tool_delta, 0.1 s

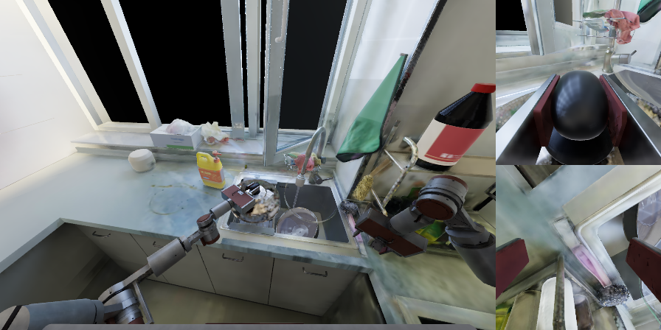R 437 599 327, 2 97 25, -74 -16 65, 84. L 18 573 616, 72 4 69, 69 -1 -72, 30. Base. Camera 912, -2 58 82, 100 3 0

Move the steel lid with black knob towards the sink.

R500500500500500500500 L500498499500500500470
